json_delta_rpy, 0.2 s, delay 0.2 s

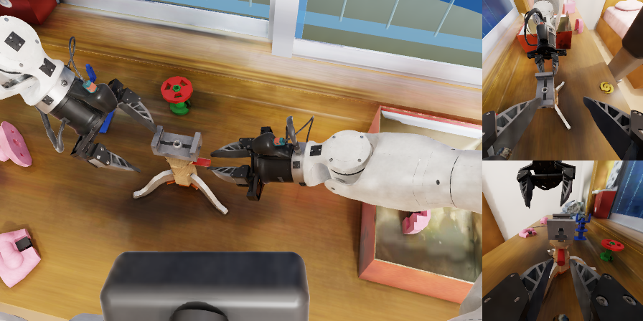R 411 32 105, 17 94 -31, 98 -18 0, 30. L 394 160 194, -18 -65 -74, -96 28 -1, 78. Camera 0 -25 854, 49 2 -87, 2 -100 -1

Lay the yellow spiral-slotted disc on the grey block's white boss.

{"right": {"position": {"x": -0.8, "y": -5.7, "z": 1.5}, "grip": 0.38}, "left": {"position": {"x": -11.8, "y": -1.6, "z": -0.4}, "rotation": {"roll": 0.6, "pitch": 0.0, "yaw": -1.4}}}
